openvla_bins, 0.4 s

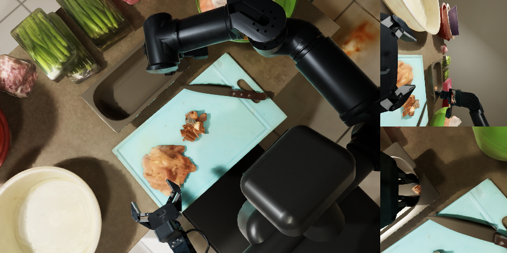R -76 -207 1028, -1 5 100, 11 99 -5, 31. L -120 173 857, -53 -76 37, 84 -54 10, 107. Camera 1012, 0 -16 -99

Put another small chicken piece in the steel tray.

128 127 113 129 129 128 92 128 128 128 128 128 128 255
